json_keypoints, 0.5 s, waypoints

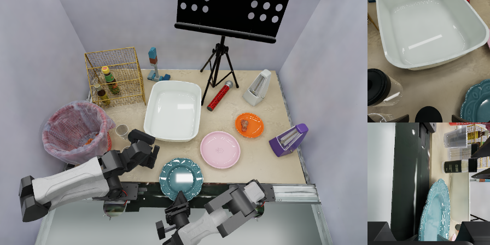R -15 9 22, 84 39 -38, 40 2 91, 30. L 140 159 95, 64 -30 -71, -42 -91 1, 69. Camera -169 -5 954, 49 1 -87, 1 -100 0
{"right": {"points": [-115.4, -37.6, 67.3, -24.9, 8.8, -1.2, -4.7, 9.9, 44.6]}, "left": {"points": [63.9, 195.3, 180.3, 121.9, 118.9, 95.8, 159.0, 199.5, 94.9]}}

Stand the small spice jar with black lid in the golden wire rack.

{"right": {"points": [-116.3, -37.6, 71.1, -27.1, 9.1, 1.1, -5.7, 9.8, 47.4]}, "left": {"points": [65.1, 195.6, 176.9, 121.4, 119.9, 90.5, 159.1, 200.1, 90.2]}}
